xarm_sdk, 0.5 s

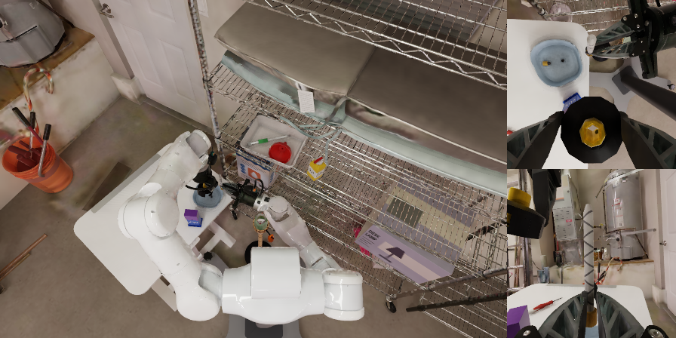R 448 191 159, 37 92 10, 93 -37 -10, 9. L 395 244 258, -9 -4 -100, -61 -79 8, 60. Camera -100 42 1297, 49 1 -87, 1 -100 -1
right.set_servo_cartesian([448.4, 191.3, 158.8, -44.8, -81.8, -67.1])
right.set_gripper_position(83)
left.set_servo_cartesian([395.3, 244.1, 257.6, 175.2, 2.5, -38.0])
left.set_gripper_position(581)

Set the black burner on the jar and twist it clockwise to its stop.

right.set_servo_cartesian([448.4, 191.2, 158.7, -45.1, -81.8, -66.7])
right.set_gripper_position(0)
left.set_servo_cartesian([437.7, 203.4, 283.2, 177.3, -12.4, -34.2])
left.set_gripper_position(187)
